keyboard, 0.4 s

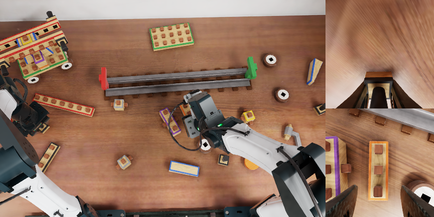R 98 846 285, -20 86 46, 92 0 39, 57. L -421 880 267, 0 100 0, 60 0 80, 31. Camera 898, -1 94 35, 100 1 0

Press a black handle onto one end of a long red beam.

L> a1 r14 w2 x31
